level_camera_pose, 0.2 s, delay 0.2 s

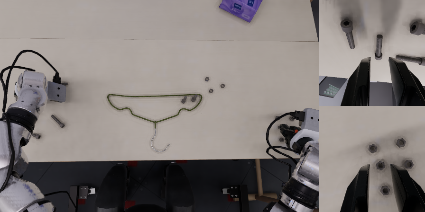R 410 675 115, 12 82 56, 98 1 -22, 25. L -354 679 202, -49 87 5, 3 8 -100, 22. Camera 719, 5 97 25, 100 -5 0
R602669279512582556598501478025 L411670300451587505503508400022

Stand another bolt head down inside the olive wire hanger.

L409671300450586505505509401022
